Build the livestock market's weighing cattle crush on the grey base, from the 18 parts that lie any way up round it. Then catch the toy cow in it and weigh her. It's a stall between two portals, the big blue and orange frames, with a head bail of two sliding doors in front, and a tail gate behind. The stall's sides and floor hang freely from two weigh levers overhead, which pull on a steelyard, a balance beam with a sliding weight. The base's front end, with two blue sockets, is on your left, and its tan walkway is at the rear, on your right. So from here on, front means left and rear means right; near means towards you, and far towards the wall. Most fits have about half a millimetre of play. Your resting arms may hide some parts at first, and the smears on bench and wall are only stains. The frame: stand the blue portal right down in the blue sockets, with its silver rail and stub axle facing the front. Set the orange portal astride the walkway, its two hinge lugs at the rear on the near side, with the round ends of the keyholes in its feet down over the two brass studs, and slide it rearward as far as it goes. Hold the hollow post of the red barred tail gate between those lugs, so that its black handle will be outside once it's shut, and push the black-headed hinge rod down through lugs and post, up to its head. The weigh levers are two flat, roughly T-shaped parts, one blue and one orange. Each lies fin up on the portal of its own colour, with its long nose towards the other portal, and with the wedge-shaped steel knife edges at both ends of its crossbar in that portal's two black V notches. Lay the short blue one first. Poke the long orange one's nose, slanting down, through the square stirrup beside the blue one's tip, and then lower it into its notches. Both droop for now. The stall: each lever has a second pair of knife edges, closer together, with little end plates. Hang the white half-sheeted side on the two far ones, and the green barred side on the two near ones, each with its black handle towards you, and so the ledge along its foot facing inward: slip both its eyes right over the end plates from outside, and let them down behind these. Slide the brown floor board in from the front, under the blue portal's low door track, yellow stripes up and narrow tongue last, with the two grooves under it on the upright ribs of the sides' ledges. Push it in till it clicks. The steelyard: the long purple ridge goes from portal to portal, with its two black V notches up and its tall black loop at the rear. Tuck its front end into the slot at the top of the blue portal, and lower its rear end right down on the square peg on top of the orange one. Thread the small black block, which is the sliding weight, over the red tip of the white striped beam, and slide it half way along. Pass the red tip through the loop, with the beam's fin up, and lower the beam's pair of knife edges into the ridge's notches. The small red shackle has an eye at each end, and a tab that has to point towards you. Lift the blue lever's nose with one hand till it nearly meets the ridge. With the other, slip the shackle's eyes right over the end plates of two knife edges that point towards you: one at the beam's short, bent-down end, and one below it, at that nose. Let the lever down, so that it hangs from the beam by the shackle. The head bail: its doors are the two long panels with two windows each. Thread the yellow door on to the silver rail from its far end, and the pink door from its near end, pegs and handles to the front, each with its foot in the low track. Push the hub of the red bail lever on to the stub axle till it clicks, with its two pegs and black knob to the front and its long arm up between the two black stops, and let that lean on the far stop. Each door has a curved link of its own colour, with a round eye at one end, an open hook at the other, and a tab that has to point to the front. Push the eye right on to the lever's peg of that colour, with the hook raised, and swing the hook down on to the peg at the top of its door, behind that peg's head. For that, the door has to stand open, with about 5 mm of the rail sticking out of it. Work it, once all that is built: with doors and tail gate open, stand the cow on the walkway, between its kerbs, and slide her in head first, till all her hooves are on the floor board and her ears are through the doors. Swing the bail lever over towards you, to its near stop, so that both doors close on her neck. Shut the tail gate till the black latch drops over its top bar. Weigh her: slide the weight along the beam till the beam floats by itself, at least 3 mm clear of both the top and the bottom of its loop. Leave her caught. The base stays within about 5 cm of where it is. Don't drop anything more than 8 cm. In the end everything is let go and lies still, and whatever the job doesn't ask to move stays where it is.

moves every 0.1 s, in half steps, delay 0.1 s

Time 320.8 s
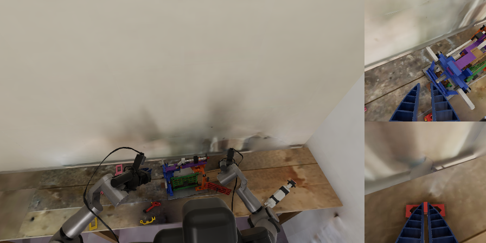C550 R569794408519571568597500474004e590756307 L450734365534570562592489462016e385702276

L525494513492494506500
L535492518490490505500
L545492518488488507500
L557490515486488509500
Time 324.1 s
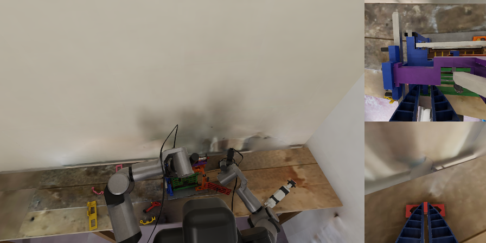C550 R569794408518571568597500474004e590756307 L479749364479595523597517519016e434683325

L500504498
hold
hold
L500502500500500502484
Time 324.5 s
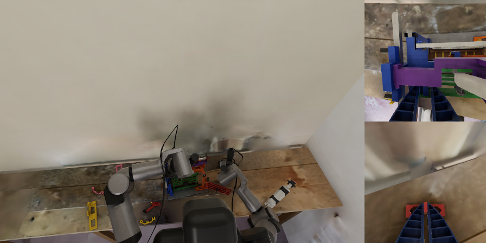C550 R569794408518571568597500474004e590756307 L479749364479595523597517518016e434682325

L500502500500500502484
L500502498500500500493
L500502498500500500493
L500502500500500500493
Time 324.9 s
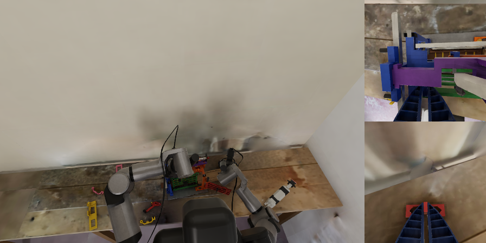C550 R569794408518571568597500474004e590756307 L479750364479595523597517518008e434683325

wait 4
L500500500500500492493
L498496500501500484493
L496496500503500482493
L496494498503500482493e457486478
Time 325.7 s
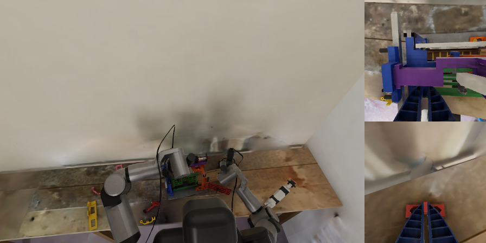C550 R569794408518571568597500474004e590756307 L479749364485596524598510518008e430683323

L498494498503500480493e457486476
L494494498503500482493
L496496498503500482493
L496496500503500482493
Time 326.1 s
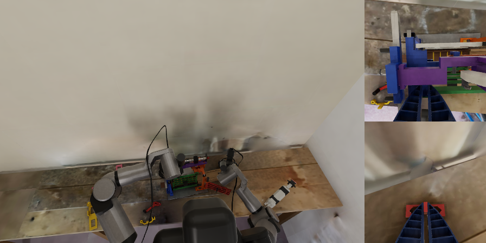C550 R569794408518571568597500474004e590756307 L479748364499596526598496518008e421682319

L496496498503500482493
L494496498505500482493
L496496498503500488493
hold
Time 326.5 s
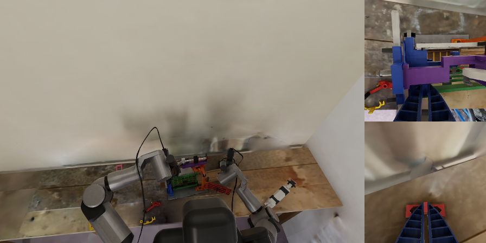C550 R569794408518571568597500474004e590756307 L478748363511595529597484518008e414683315

hold
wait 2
R498498498502498498496
R496496496
R494496496504496498496
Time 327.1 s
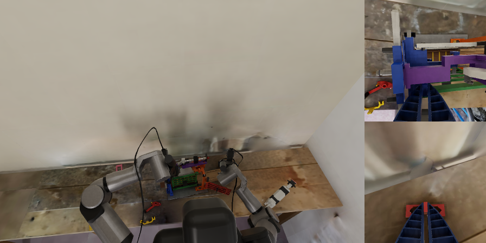C550 R569794408518570569597499475004e590756306 L478748363512595529597483518008e413683314

R494494498504496496496
R494496498
R496496498
R496494498502496498496
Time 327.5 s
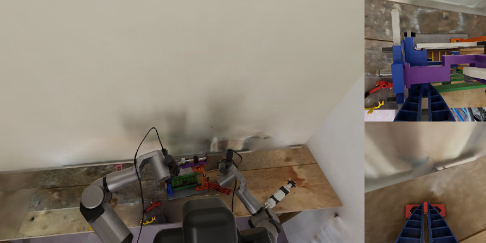C550 R568794407518569570597498476004e591756305 L478748363512595529597483518008e412683314

R494494498504496496496
R496494498504496496496
R492496498
R494494498504496498496
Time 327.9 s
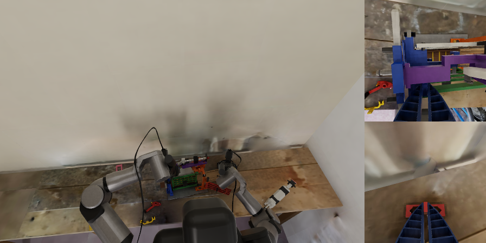C550 R567793407518567572598497479004e591757305 L478748363512595529597483518008e412683314

R496496498
R496496498502498496496
R496494498502498496496
R492494498504496498496
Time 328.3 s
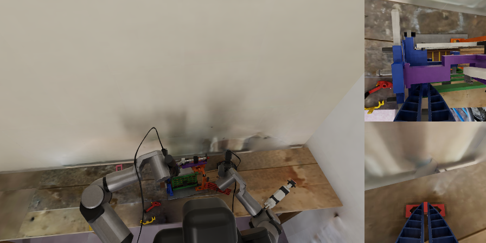C550 R566793406518566573598495480004e591757304 L478748363512595529597483518008e412683314

R494494498504496498496
R494494496502496496496
R496494498
R496496498502498498496
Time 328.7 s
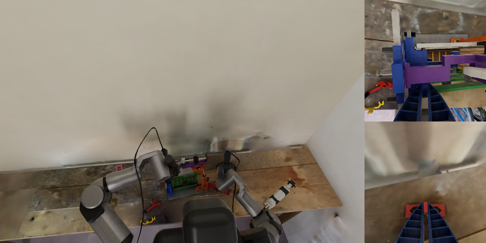C550 R565792405517564575598494483004e592757303 L478748363512595529597483518008e412683314

R496494498504496496496
R494494498504496496496
R494494498
R494494498502496498496
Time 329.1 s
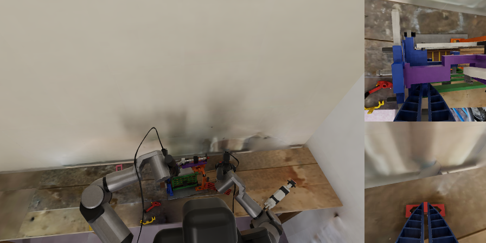C550 R564791405517563576598492484004e592758302 L478748363512595529597483518008e412683314

R496496498
R498496498504498496496
R496494498504496496496
R490496496
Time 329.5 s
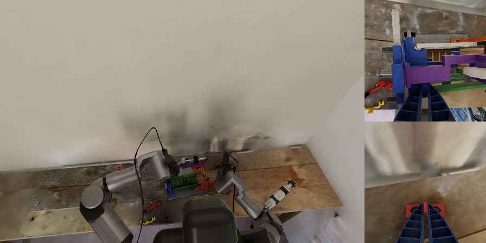C550 R563790405517561577599491486004e592758302 L478748363512595529597483518008e412683314

R494494496502496498496
R494494496504496496496
R496496498
R494498498
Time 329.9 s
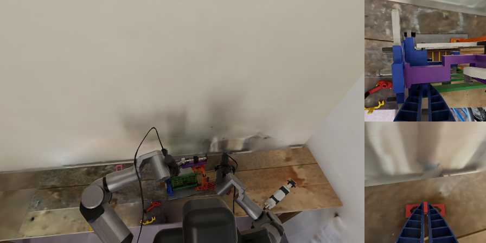C550 R562790404516559579599489488004e593758301 L478748363512595529597483518008e412683314

R494494498502498498496
R492494498504496496496
R492494496504496496496
R494496496502496498496
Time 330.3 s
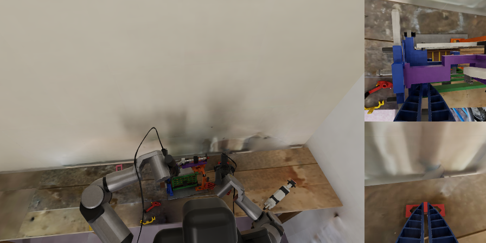C550 R561789403516558580599488490004e593758300 L478748363512595529597483518008e412683314

R496496498
R496496498502496498496
R494494498504496496496
R494494498504496496496
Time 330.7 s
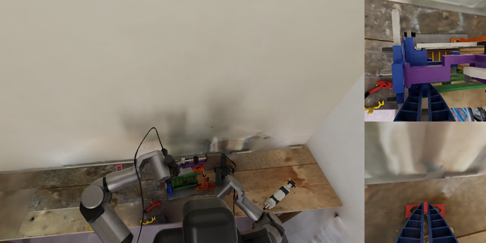C550 R560788403515557581599487492004e594758300 L478748363512595529597483518008e412683314

R492496496
R494494496504496496496
R496496498
R496498498
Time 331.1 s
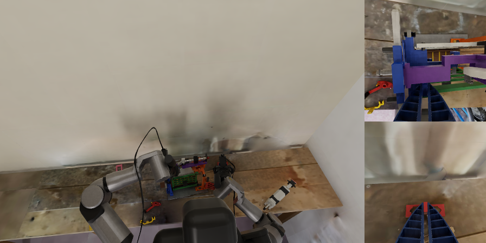C550 R559788402514555583599485493004e594758299 L478748363512595529597483518008e412683314

R496494498502498498496
R494492498504496496496
R492494496504496496496
R492496496502496498496
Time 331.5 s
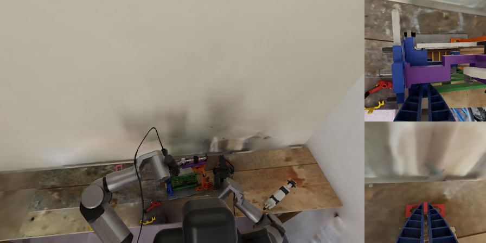C550 R558787402514553584598483495004e594758298 L478748363512595529597483518008e412683314

R494496498
R496496498502496498496
R494494498504496496496
R494494496504496496496
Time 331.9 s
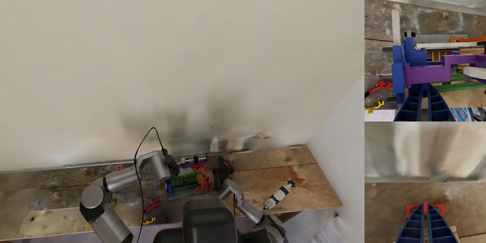C550 R557786401512552585598482497004e595759298 L478748363512595529597483518008e412683314

R492496496
R494496496502496496496
R496496498
R496496498
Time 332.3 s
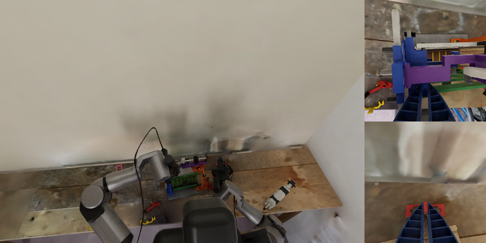C550 R556786400512550586598480499004e595759297 L478748363512595529597483518008e412683314

R494494498504496498496
R492492496504496496496
R494496496502496496496
R494494498504496498496
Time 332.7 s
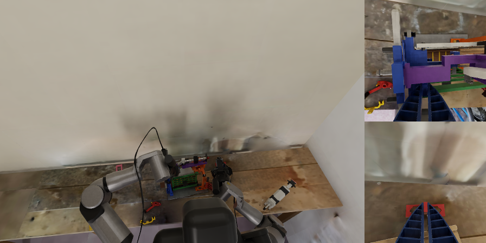C550 R555785400511549587598478500004e595759297 L478748363512595529597483518008e412683314

R496494498
R496496496502498498496
R494494498
R494496496502496496496
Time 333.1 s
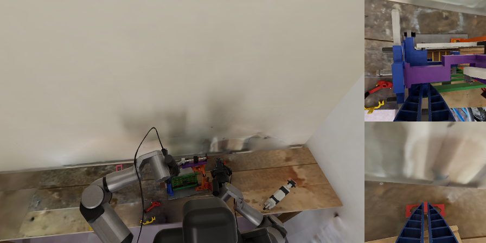C550 R554784399510547588597477501004e596759296 L478748363512595529597483518008e412683314

R492494496504496496496
R492494496504496496496
R494496498
R496496498
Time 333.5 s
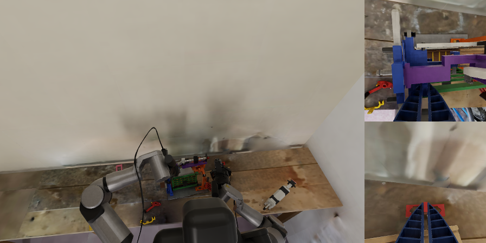C550 R553784399509545589597474503004e596759295 L478748363512595529597483518008e412683314

R494494498502496498496
R494494496504496496496
R494494496504496496496
R492496496
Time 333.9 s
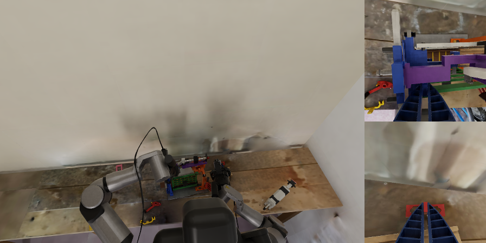C550 R552783398508543590596473504004e596759295 L478748363512595529597483518008e412683314

R496498498
R496496498502496498496
R494496496504496496496
R494496496504496496496
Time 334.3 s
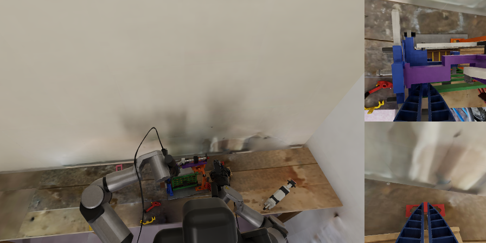C550 R551782398507542591596471506004e597759295 L478748363512595529597483518008e412683314

R492500494
R494500494500496496496
R496502494
R496500496502498498496
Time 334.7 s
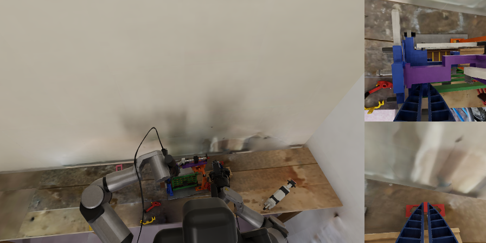C550 R549781397506540591595469508004e597759294 L478748363512595529597483518008e412683314

R496500496502496498496
R494502494502496498496
R496502492502496496496
R494504492
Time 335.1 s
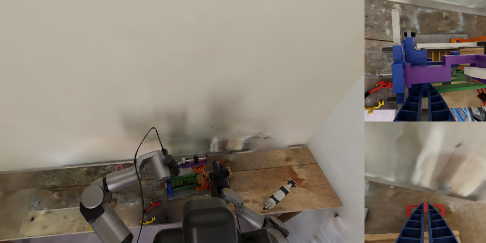C550 R549779397504537593594468509004e598758294 L478748363512595529597483518008e412683314

R496508492
R500500500500500500496
hold
hold
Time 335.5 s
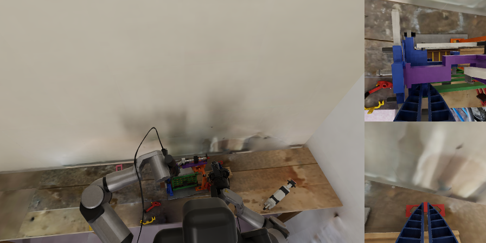C550 R548779397504537593594467509004e597759294 L478748363512595529597483518008e412683314

hold
R498508496496504502496
R496516494490508503496
R494512496492506504496
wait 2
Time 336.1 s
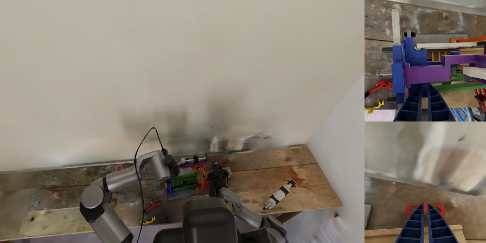C550 R548781396506541591595469507004e595759295 L478748363512595529597483518008e412683314

hold
hold
hold
hold
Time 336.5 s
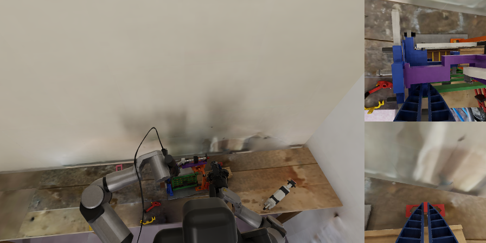C550 R548781396506541591595470507004e595760295 L478748363512595529597483518008e412683314

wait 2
R498498500502498498496
R494496498504496496496
R494498496
R492498496502496498496
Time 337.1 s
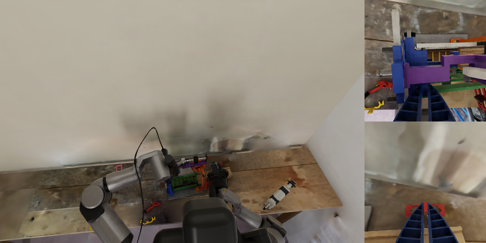C550 R547781396506540592595468508004e595760295 L478748363512595529597483518008e412683314

R492496496502496496496
R494498496
R492498496502496498496
R500500500500500500496
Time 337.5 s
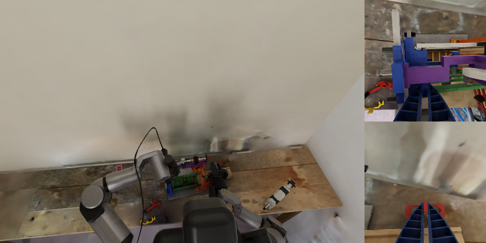C550 R547780396506538592594466508004e595760294 L478748363512595529597483518008e412683314

R500500500500500500496
hold
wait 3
R500502500498500502496
R500506500496502504496
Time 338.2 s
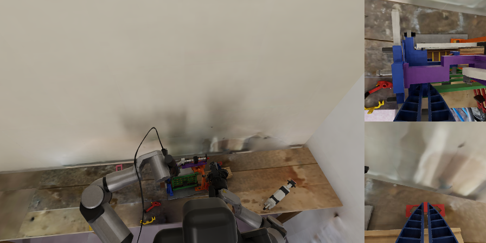C550 R547780396505539592594467508004e596759294 L478748363512595529597483518008e412683314

hold
hold
hold
hold
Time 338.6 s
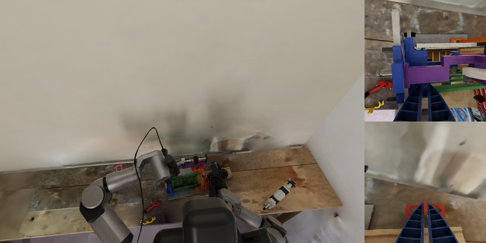C550 R547780396506540592594468508004e595759295 L478748363512595529597483518008e412683314

hold
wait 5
R498498498502498500496
R494498496502496498496
R494496494502496496496
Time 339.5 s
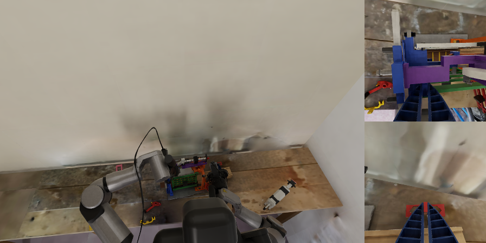C550 R546780396505539592594468508004e595760295 L478748363512595529597483518008e412683314

R492494496504496498496
R490496496504496498496
R500500500500500500496
R500500500500500500496
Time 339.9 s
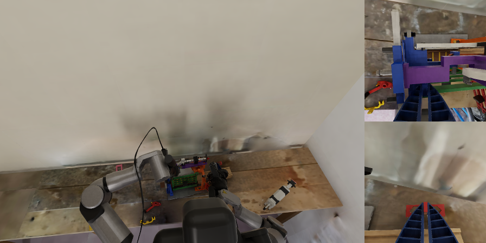C550 R546779395505537593594466509004e596759294 L478748363512595529597483518008e412683314

hold
hold
hold
hold
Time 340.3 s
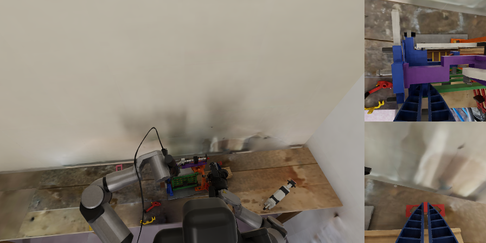C550 R546779396505537593594466508004e596759294 L478748363512595529597483518008e412683314

R498504498498500500496
R498510498496500502496
R498508498
R498504500
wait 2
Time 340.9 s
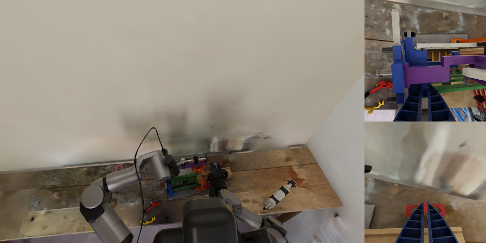C550 R546780395505538592594467509004e596759294 L478748363512595529597483518008e412683314

R496502498500498500496
R494500496500496498496
R492498496502496496496
R490498494
R500500500500500500496
R500500500
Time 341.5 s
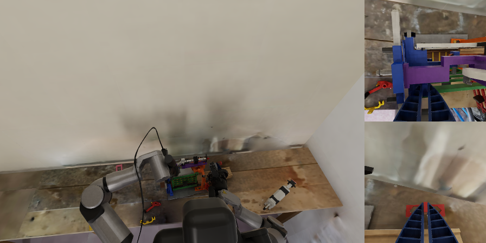C550 R546779395505537593593465509004e596759294 L478748363512595529597483518008e412683314

R500498500
hold
R494492496504496496496
R488488493506492492496
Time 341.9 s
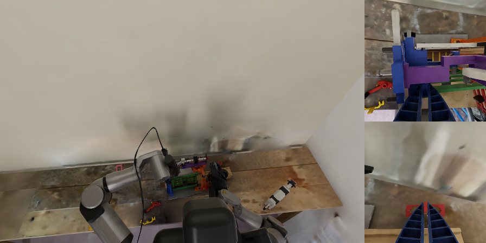C550 R546779395505537593593465509004e596759294 L478748363512595529597483518008e412683314

R480492491506490492496
R481492489506490492496 L500500500500500502493
R485496487506490490496
R485500487504490490496
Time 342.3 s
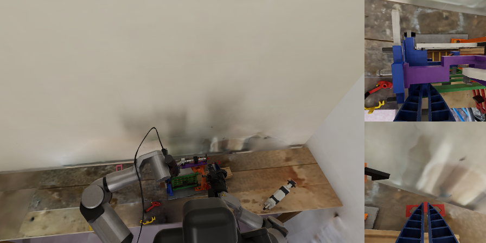C550 R543775395501530595590459512004e597759294 L478748363511595529597483518008e413683314

R481506485502490492496
R479508483502490492496
R475510481502488492496 L500500500500500502493
R471514479500486492496
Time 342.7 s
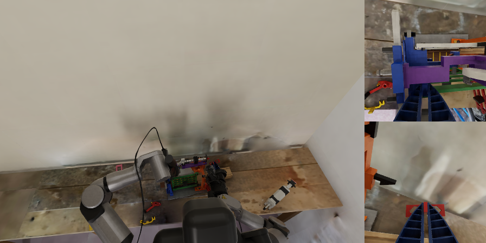C550 R542771394498524597587453513004e599758293 L478747363511595529597484518008e413683314

R467516476500486492496
R465516476500486492496 L500502502
R459518474500484494496 L500502504500500502493
R455518472500482494496 L500502504
